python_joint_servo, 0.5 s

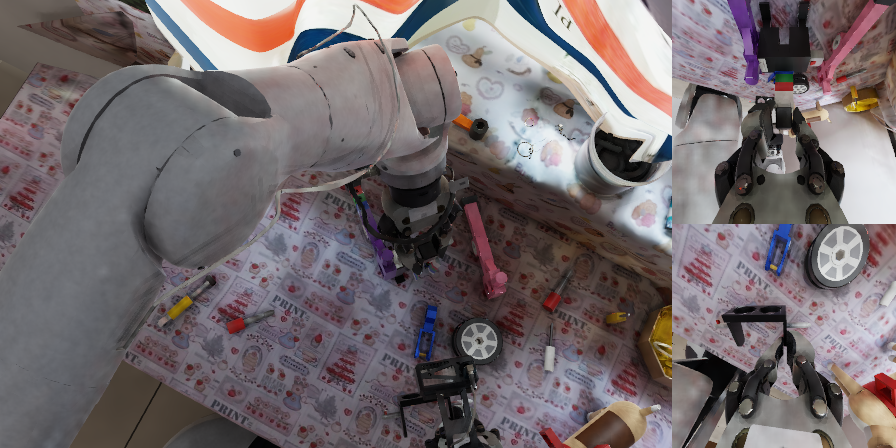R joints 21 -83 -69 -128 59 33 -28, 240 -98 50, 29 22 -93, 61 -79 0, 4. L joints -24 -95 73 -65 -136 38 -46, 406 33 141, -33 -38 -87, 74 -67 1, 22. Camera 202 52 1030, 20 11 -97, 46 -89 0
right.servo_j([0.373, -1.453, -1.209, -2.228, 1.027, 0.571, -0.494])
right.gripper.move(0.004)
left.servo_j([-0.419, -1.652, 1.271, -1.127, -2.370, 0.667, -0.801])
left.gripper.move(0.022)

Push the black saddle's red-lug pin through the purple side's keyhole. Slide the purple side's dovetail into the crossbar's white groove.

right.gripper.move(0.000)
left.servo_j([-0.535, -1.625, 1.271, -1.252, -2.308, 0.633, -0.821])
left.gripper.move(0.000)
